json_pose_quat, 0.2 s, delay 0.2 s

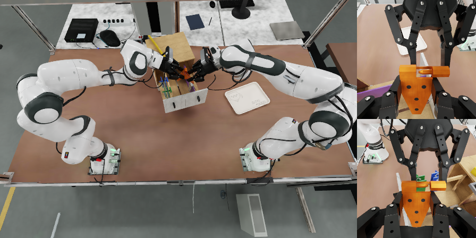R 347 -58 406, -1 79 -61, 100 1 -1, 46. L 368 -25 406, 1 -79 -61, -100 -1 0, 46. Camera -274 -8 1192, 41 1 -91, -1 -100 -2
{"right": {"position": [0.347, -0.058, 0.406], "rotation": [0.316, -0.632, -0.638, -0.307], "gripper": 0.046}, "left": {"position": [0.368, -0.025, 0.406], "rotation": [0.311, 0.637, -0.631, 0.316], "gripper": 0.046}}

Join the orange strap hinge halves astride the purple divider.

{"right": {"rotation": [0.315, -0.632, -0.638, -0.308], "gripper": 0.006}, "left": {"position": [0.357, -0.023, 0.405], "rotation": [0.309, 0.641, -0.629, 0.312], "gripper": 0.006}}
